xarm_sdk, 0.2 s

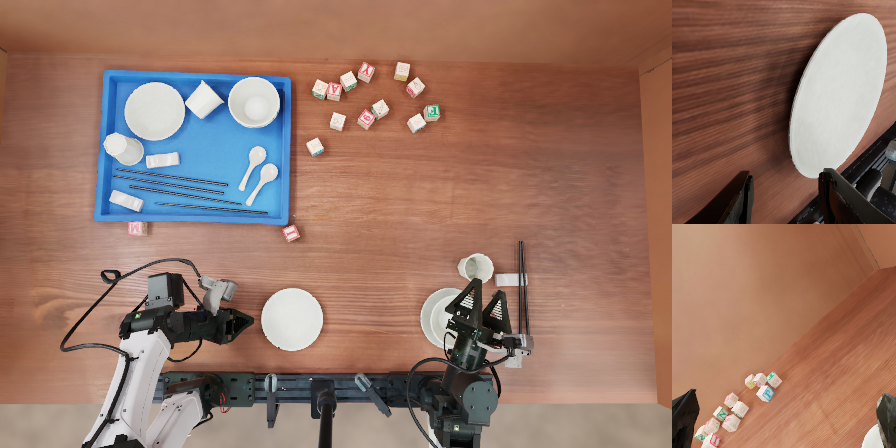R 234 -309 201, 94 -33 1, -25 -73 -63, 91. L 152 171 50, -3 -67 -74, -2 -74 67, 32. Camera 296 -4 940, 8 -3 -100, 2 -100 3
right.set_servo_cartesian([234.3, -309.2, 201.1, -89.2, -50.6, -109.9])
right.set_gripper_position(850)
left.set_servo_cartesian([152.1, 171.2, 49.8, 137.9, 0.5, -2.3])
left.set_gripper_position(295)

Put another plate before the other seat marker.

right.set_servo_cartesian([234.3, -309.2, 201.2, -89.1, -50.6, -110.0])
left.set_servo_cartesian([207.9, 181.1, 87.9, 144.2, -10.1, -7.9])
left.set_gripper_position(303)
